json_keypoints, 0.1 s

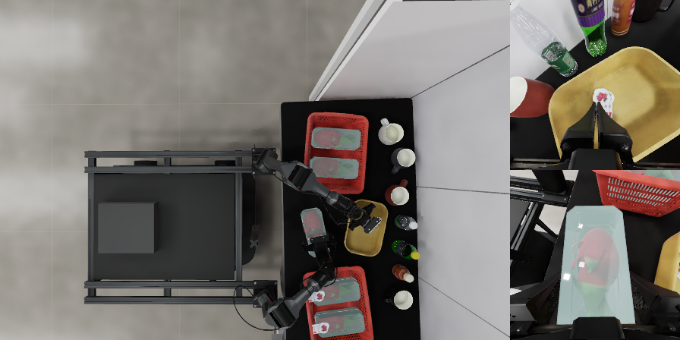R 213 -12 83, -12 58 -80, 98 19 -1, 85. L 443 40 77, 54 -32 -78, -67 -73 -17, 0. Camera -14 244 2011, -2 1 -100, 100 -1 -2
{"right": {"points": [227.8, -81.9, 179.2, 161.8, -21.9, 83.3, 264.8, -1.6, 82.5]}, "left": {"points": [377.5, 78.0, 169.7, 436.1, 32.3, 74.9, 449.6, 47.0, 78.3]}}

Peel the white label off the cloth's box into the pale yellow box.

{"right": {"points": [226.4, -81.0, 179.1, 164.2, -21.1, 83.2, 257.2, -2.2, 81.6]}, "left": {"points": [378.7, 77.9, 174.4, 438.2, 30.7, 81.0, 451.7, 45.5, 84.3]}}
